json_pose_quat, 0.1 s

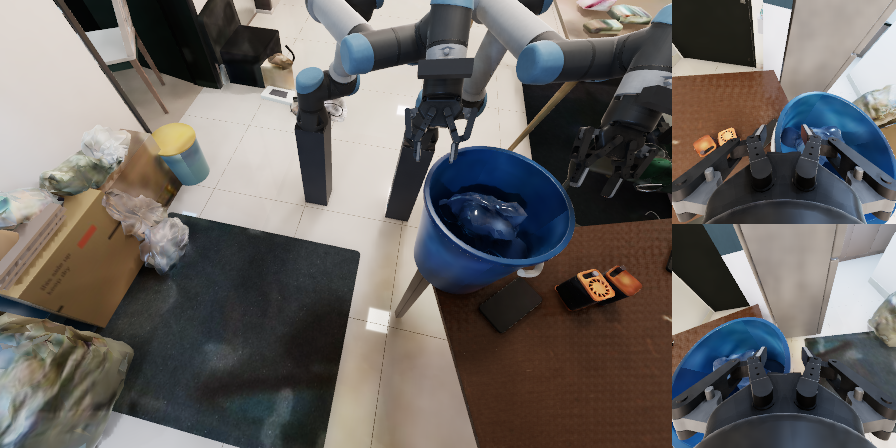R 622 213 370, 74 11 -66, -2 -98 -19, 55. L 631 512 370, 70 -14 -70, -2 -98 18, 55. Camera 1096 117 830, -50 -12 -86, -23 97 0
{"right": {"position": [0.622, 0.213, 0.370], "rotation": [0.082, -0.910, 0.045, -0.404], "gripper": 0.055}, "left": {"position": [0.631, 0.512, 0.370], "rotation": [0.088, 0.921, 0.023, 0.380], "gripper": 0.055}}

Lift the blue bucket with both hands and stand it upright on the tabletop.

{"right": {"position": [0.621, 0.214, 0.373], "rotation": [0.082, -0.909, 0.044, -0.405]}, "left": {"position": [0.629, 0.513, 0.374], "rotation": [0.087, 0.920, 0.024, 0.381]}}
